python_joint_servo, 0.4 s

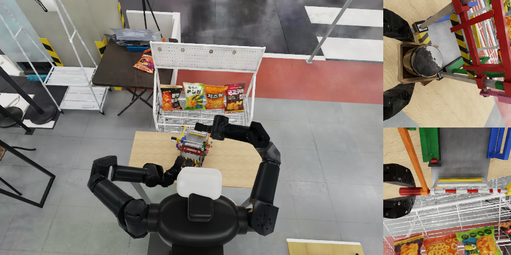R joints -108 -19 125 -86 -74 55 1, 592 -126 158, 44 -4 -90, 87 -21 44, 18. L joints 109 128 66 -126 84 7 42, 373 39 92, 55 -44 -71, -62 -79 2, 72. Camera -125 42 1408, 52 -1 -85, 2 -100 3
right.servo_j([-1.887, -0.330, 2.175, -1.505, -1.300, 0.962, 0.021])
right.gripper.move(0.018)
left.servo_j([1.898, 2.226, 1.145, -2.202, 1.468, 0.117, 0.725])
left.gripper.move(0.072)

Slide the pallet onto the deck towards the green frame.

right.servo_j([-1.886, -0.329, 2.174, -1.507, -1.301, 0.960, 0.022])
right.gripper.move(0.000)
left.servo_j([1.964, 2.355, 1.219, -2.152, 1.597, 0.013, 0.989])
left.gripper.move(0.031)
